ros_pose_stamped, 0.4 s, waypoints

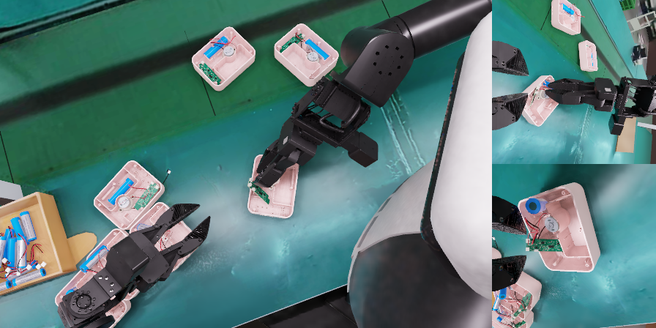R 265 0 81, 18 59 -79, -35 79 51, 28. L 303 135 175, -15 -84 -53, -98 18 0, 23. Camera 207 125 943, 11 -15 -98, -80 -60 0
right_pose: {position: {x: 0.2654, y: -0.0002, z: 0.0806}, orientation: {x: -0.143, y: 0.935, z: 0.292, w: 0.138}}
right_gripper: {position: 0.0283}
left_pose: {position: {x: 0.3027, y: 0.1355, z: 0.1751}, orientation: {x: 0.561, y: -0.670, z: 0.312, w: 0.373}}
left_gripper: {position: 0.0231}

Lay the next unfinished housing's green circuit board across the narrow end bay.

right_pose: {position: {x: 0.2703, y: 0.0174, z: 0.0588}, orientation: {x: -0.143, y: 0.933, z: 0.299, w: 0.143}}
right_gripper: {position: 0.0288}
left_pose: {position: {x: 0.3026, y: 0.1354, z: 0.1750}, orientation: {x: 0.561, y: -0.670, z: 0.312, w: 0.373}}
left_gripper: {position: 0.0234}
